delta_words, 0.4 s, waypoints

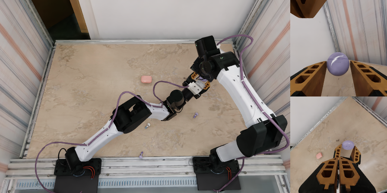R 247 700 532, 11 83 55, 79 26 -55, 0. L 277 791 553, 70 -28 66, 71 24 -66, 49. Camera 950, 0 87 50, 100 -1 0

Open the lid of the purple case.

R right 12 down 24 near 8 tipnear 4 cw 1 tipright 1 L left 8 up 20 away 2 tipaway 4 ccw 4 tipright 5 close 43
